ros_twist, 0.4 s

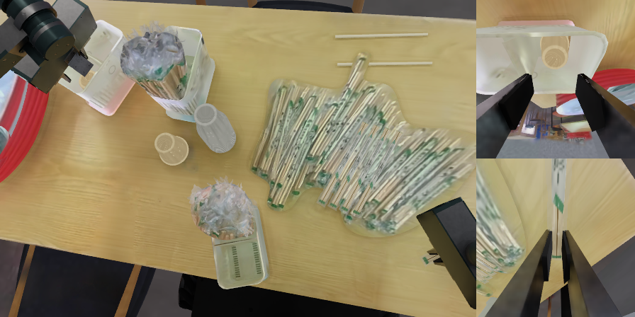R 320 -263 51, 0 0 -100, -83 -56 -1, 10. L 572 439 148, 13 33 -93, -91 40 2, 47. Camera 277 -33 788, 22 18 -96, 15 -98 -15

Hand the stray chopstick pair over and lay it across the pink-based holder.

right_twist: {linear: {x: 0.098, y: 0.166, z: 0.096}, angular: {x: 0.07, y: -0.13, z: 1.09}}
right_gripper: {position: 0.005}
left_twist: {linear: {x: 0.017, y: -0.132, z: 0.182}, angular: {x: -0.17, y: 0.09, z: -0.08}}
left_gripper: {position: 0.047}
